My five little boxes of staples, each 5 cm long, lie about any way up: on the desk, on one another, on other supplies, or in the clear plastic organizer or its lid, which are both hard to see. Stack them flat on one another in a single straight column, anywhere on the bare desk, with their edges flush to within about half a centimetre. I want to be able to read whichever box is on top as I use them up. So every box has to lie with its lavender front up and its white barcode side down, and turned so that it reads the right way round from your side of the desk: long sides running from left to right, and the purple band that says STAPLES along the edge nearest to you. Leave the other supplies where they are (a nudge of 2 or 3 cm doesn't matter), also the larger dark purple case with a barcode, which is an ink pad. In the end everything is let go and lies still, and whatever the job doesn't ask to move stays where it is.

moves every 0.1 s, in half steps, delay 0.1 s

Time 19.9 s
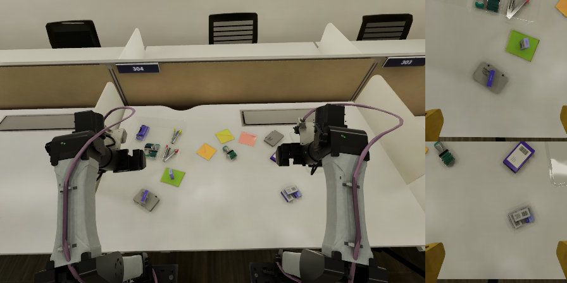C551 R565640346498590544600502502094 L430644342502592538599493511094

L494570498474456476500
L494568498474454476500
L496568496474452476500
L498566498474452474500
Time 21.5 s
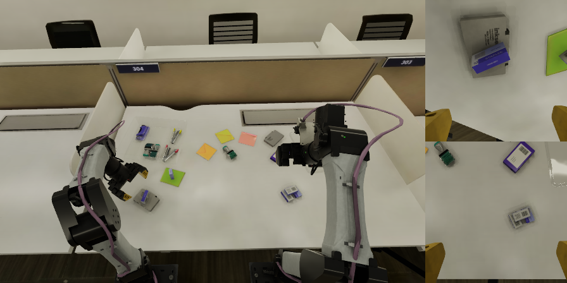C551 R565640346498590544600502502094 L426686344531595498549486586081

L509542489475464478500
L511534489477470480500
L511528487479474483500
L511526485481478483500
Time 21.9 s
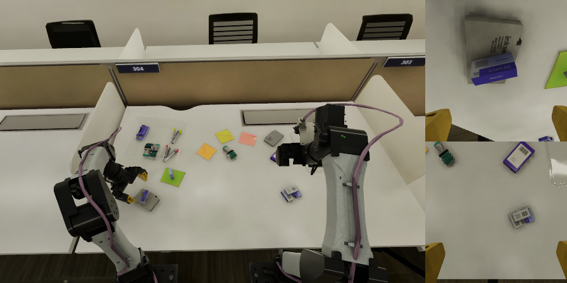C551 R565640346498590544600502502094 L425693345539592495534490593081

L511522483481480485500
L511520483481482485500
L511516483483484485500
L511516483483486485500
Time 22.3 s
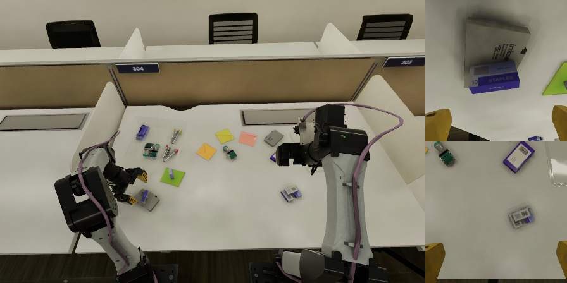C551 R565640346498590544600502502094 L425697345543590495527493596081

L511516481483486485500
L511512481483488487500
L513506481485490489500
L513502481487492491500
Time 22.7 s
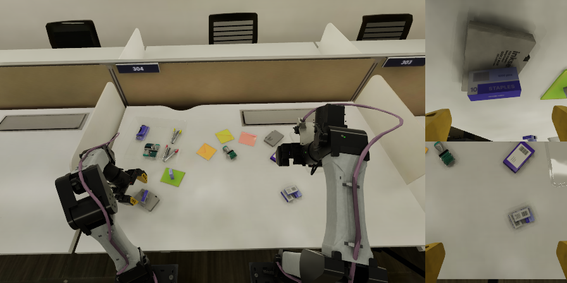C551 R565640346498590544600502502094 L425699346546589494522495597081

L513500481489494491500
L513500479489496491500
L513500479489496491500
L513500479489496491500
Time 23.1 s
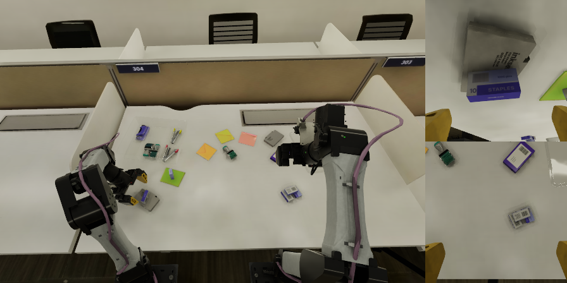C551 R565640346498590544600502502094 L425699346546589495521495598081

L513500479489496491500
L513498479489496491500
L513498479489496491500
L513498479489496491500
L513498479489496491500
L513498479489496491500
L511498481489496491500
L509498483488496493500
L507500486490498493500
L505500488492498495500
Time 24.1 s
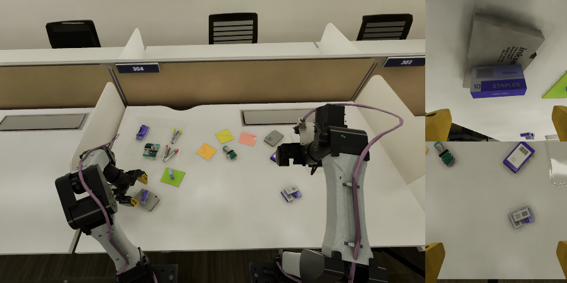C551 R565640346498590544600502502094 L426699344548588493520497598081

L503500492494498496500
L503498492
L503498492
L503500492
L503500492
L503500492
L503500492
L503500492
L502500494
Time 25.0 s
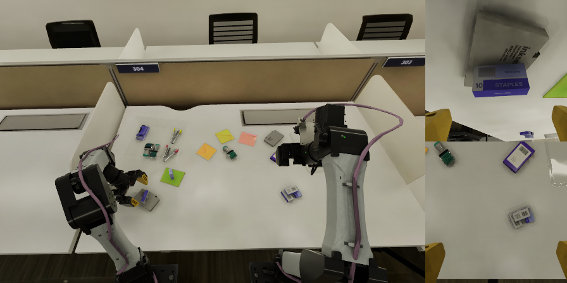C551 R565640346498590545600502502094 L426699344549587492519498598081

L502500496
hold
hold
hold
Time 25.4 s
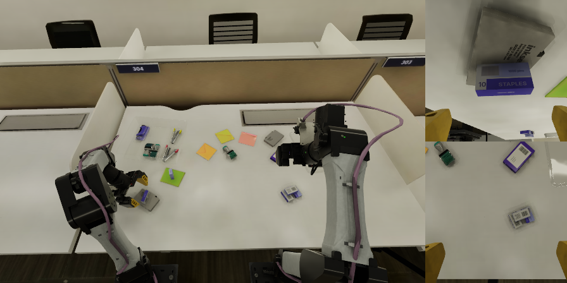C551 R565640346498590545600502502094 L427699343550586491519499598081

hold
L500504502
L500510504
L500522506
L499530508
L499528510
L499526510
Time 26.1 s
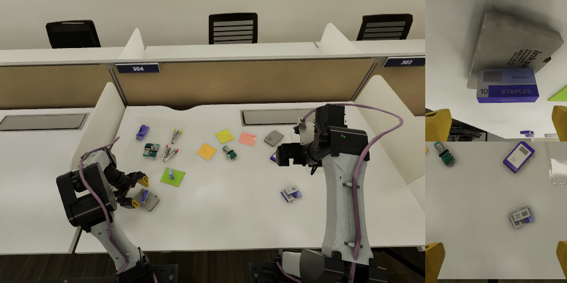C551 R565640346498590545600502502094 L427702343551586489519501598081

L497522512506502504500
L499524512506502504500
L497526510506502502500
L497526510
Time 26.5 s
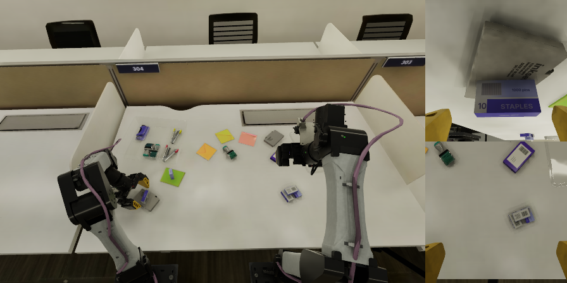C551 R565640346498590545600502502094 L427705343551586490518501598081

L497524510
L499518510506502502500
L499512510506502502500
L499508508506502502500
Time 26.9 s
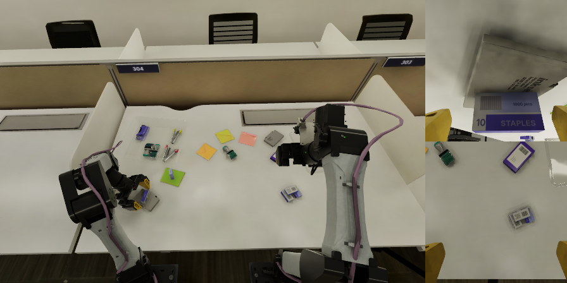C551 R565640346498590545600502502094 L427707343551586490518501598081

L499506508
L499506508
L499506508
L499506508
L499506508
L500506506
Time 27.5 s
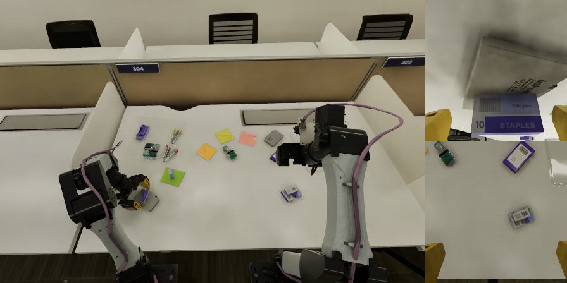C551 R565640346498590544600502502094 L427707343550586490518501598081

L500504506
L500504504
hold
hold
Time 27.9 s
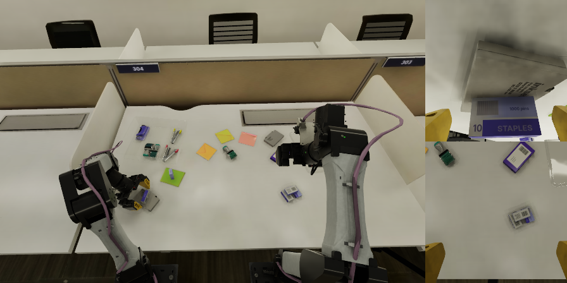C551 R565640346498590544600502502094 L426708344550586491518500598081

hold
hold
L500500500500502500460
L500500500500502500460
L500500500500502500460
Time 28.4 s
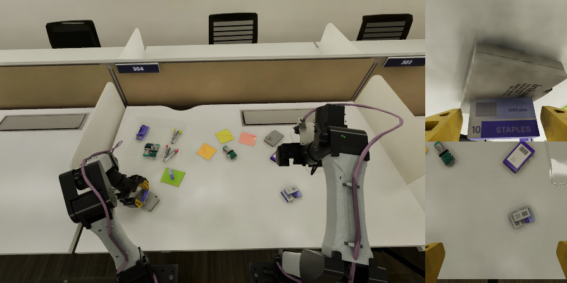C551 R565640346498590544600502502094 L426708344550586491518499598056

L500500500500502502460
L500500500500502502460
L500500500500502502460
L512482501504504504490
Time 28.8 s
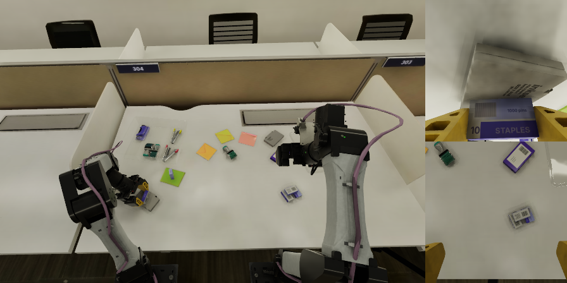C551 R565640346498590545600502502094 L426708344550586491518499598049

L522466501509508509490
L546448505519516517490
L561430510528520526490
L567440519536522533490
L565462520540522535490
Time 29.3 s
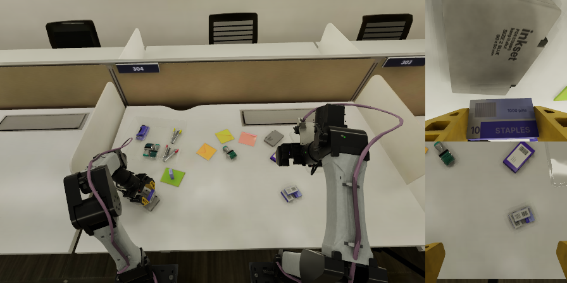C551 R565640346498590544600502502094 L436702344544590493529493596049

L561486522538520535490
L556494528540518537490
L556492536544518537490
L555486542548518537490
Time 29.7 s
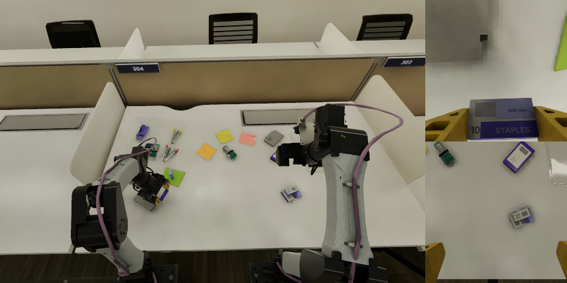C551 R565640346498590545600502502094 L449701343530595501546485588049

L555482544550516535490
L555480548550516533490
L557480548552514534490
L557478550552514534490
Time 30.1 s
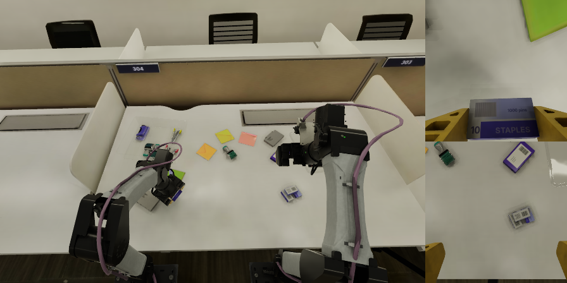C551 R565640346498590545600502502094 L462702344517598513562479576049

L559476548554514534490
L559472550554514532490
L561468552556514530490
L563468552556514530490
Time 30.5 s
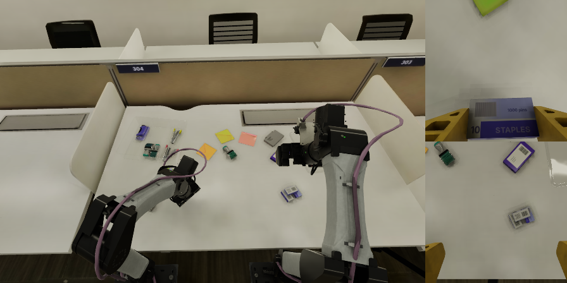C551 R565640346498590545600502502094 L474702345505596529576477561049

L563472550554514530490
L563476546552514532490
L563474548552514530490
L569466551554516528490
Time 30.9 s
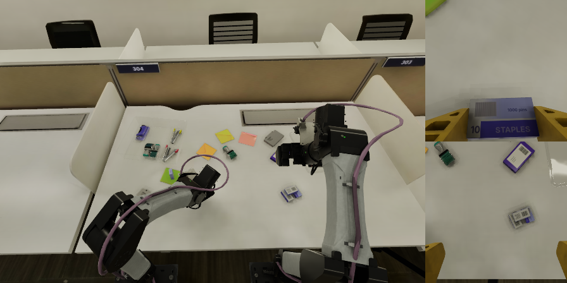C551 R565640346498590545600502502094 L486703346497589545587480545049

L574458555556518528490
L580452558558520526490
L582450556558520526490
L583450552558520526490
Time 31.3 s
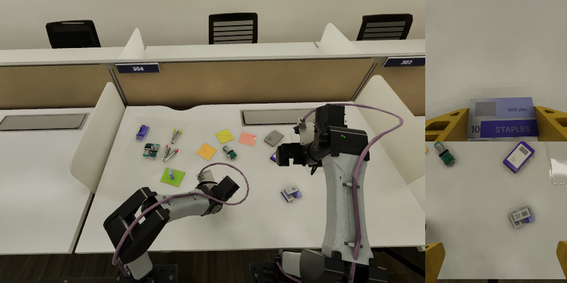C551 R565640346498590545600502502094 L498704348492579561595487529049

L583460550557520524490
L577470547553518522490
L559470544545512515490
L545476539539506509490
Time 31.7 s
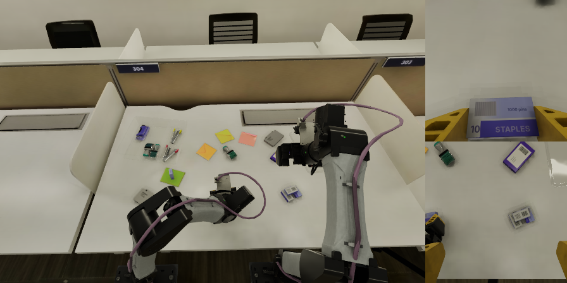C551 R565640346498590545600502502094 L509707351492566575599498513049

L536476537534502502490
L532480532530500500490
L528482528526500498490
L526478526524500498490
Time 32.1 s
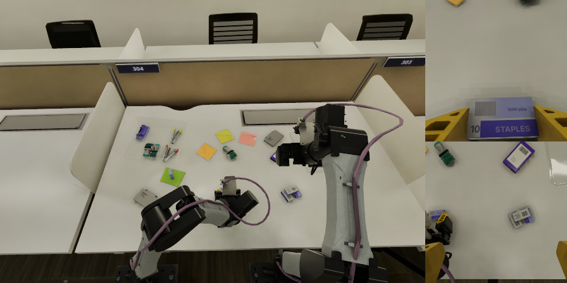C551 R565640346498590545600502502094 L512711353492559580600502508049

L522470524522498496490
L519472521520496495490
L515478519518496495490
L513484519516496495490
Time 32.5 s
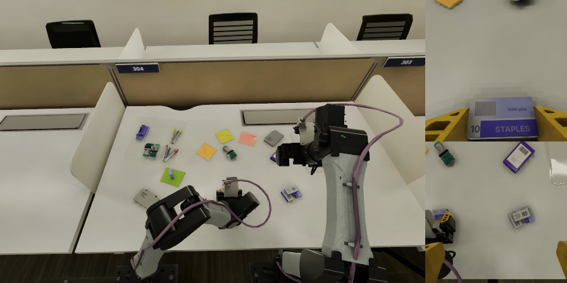C551 R565640346498590545600502502094 L514712354493556582600503507049

L511488517514496495490
L509490515512496497490
L507490513510498497490
L507488511508498499490
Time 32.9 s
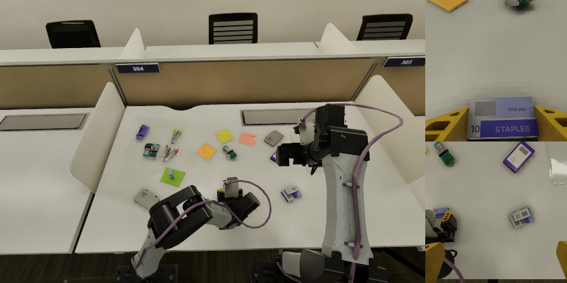C551 R565640346498590545600502502094 L515712355493554584600501508049

L505488510508498499490
L505490510508498499490
L505488510508498499490
L505488508508498499490
L505488508506498498490
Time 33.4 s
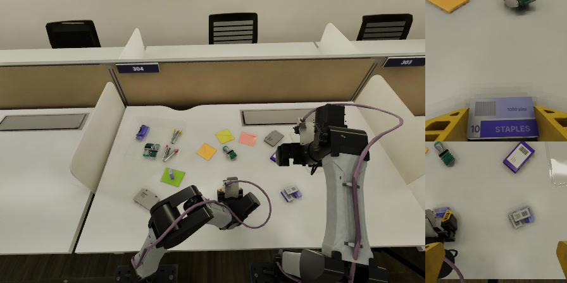C551 R565640346498590545600502502094 L515712355493553584600500508049

L505488508506498498490
L505488508506498498490
L505488508506498498490
L505488508506498498490
L505490508506498498490
L503490508506498498490
L504490506506500498490
L502490506
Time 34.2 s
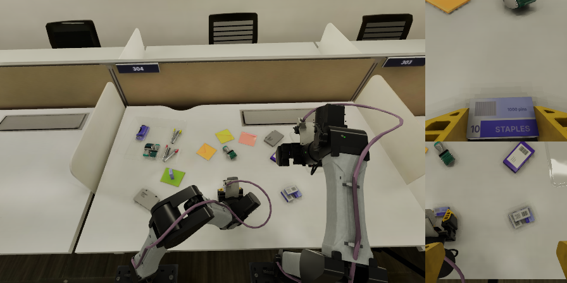C551 R565640346498590545600502502094 L515712355493553585600500508049

L502488506
L502490504
L500490504
L500490504
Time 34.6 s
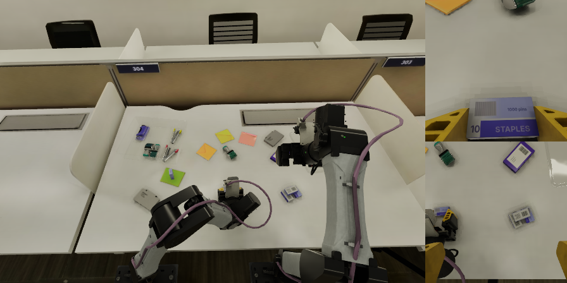C551 R565640346498590545600502502094 L516712355493553585600501507049

L500490504
L500490504
L500490504
L500492504
L498492504
L496494502
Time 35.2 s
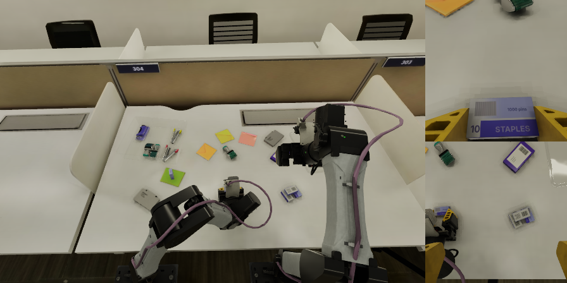C551 R565640346498590545600502502094 L516711356494552585600499507049

L496494502
L496496502
R502510500502506498500 L496496502502498502532
R504520502504512496500 L496496502502498502532
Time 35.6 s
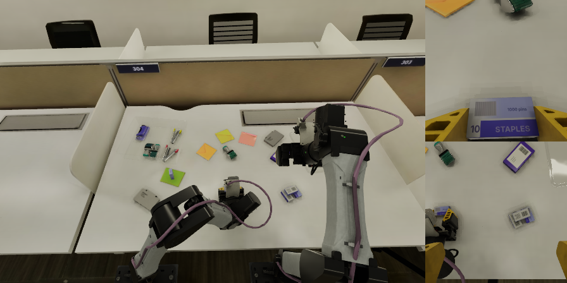C551 R565640346498589545600502502094 L516711356494552585600499507051

R510544503511526493500 L494478500502498502527
R512556505519536489500 L494460500
R513552509523540488500 L480436497498498500500
R519538519527542488500 L468410496496500498500
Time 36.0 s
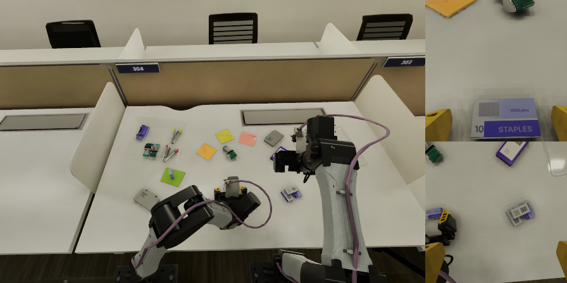C551 R565650344505590544600499492094 L515710356493552585600501508079

R522528528529542488500 L458396495494500496500
R522530526527542488500 L442410492488500499500
R521532521527540488500 L431432487484502503500
R521530519527540488500 L423448481480504507500
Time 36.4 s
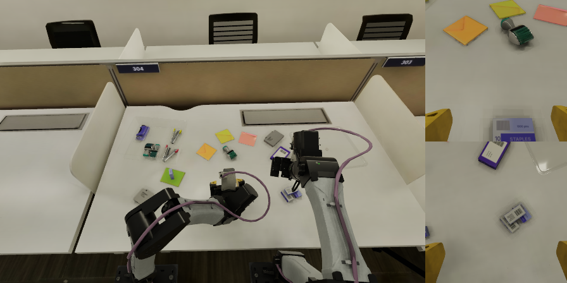C551 R566659346518585549597494475094 L511694356494551586600497509079

R519514515523530492500 L445470480481506507500
R519512515523532492481 L445470482482506503500
R519518515525534490481 L439470480480506503500
R515532511523536490489 L425462479478506502500
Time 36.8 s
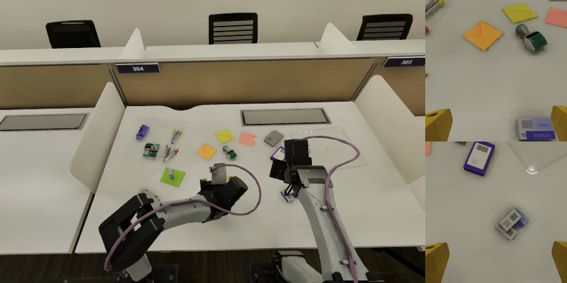C551 R568665347529581551592492462082 L502687355494556582600499508079

R517538509523538490485 L421450479478506499505
R521532511525540488486 L424452475478508500505
R521532513525540488492 L424462471476508502500
R521534513525542488500 L424466469474510502507
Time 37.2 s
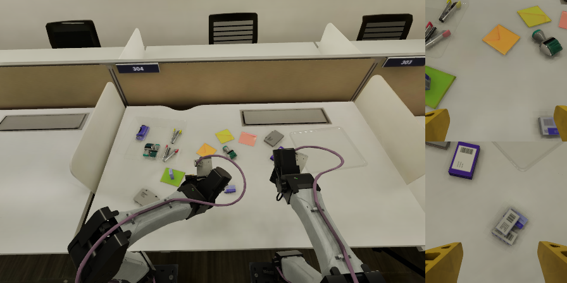C551 R569673347540576551585490448063 L490678354494561579600498509084

R521538513525542488500 L426466469474510502507
R521538509525542488500 L428460471476510500500
R521538509525542486500 L434450473478510499500
R522536507525542486500 L436444474480512497500
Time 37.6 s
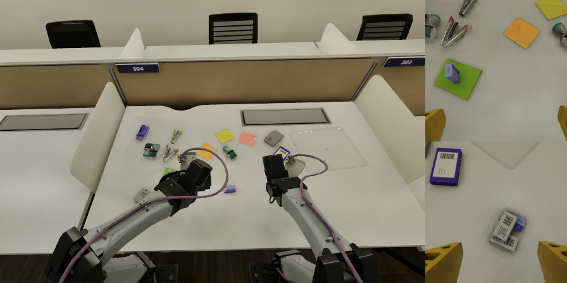C551 R570681348552570548574490434063 L476672351493569572600500509090

R522536507525540486500 L438444474480512497500
R522536505525540486500 L436444470478512497500
R520536503525540486500 L438446470478512497500
R520538503525540486500 L438446468478514495500
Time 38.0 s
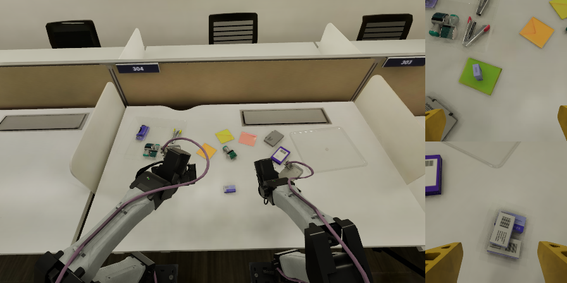C551 R572690349564564543561491422063 L464664351493574567600500509090

R518538499525538484500 L440448466480514495500
R518536497525538484500 L440446464480514495500
R518534497523536484500 L446446464480516495500
R516522495519530485500 L446444464480516495500
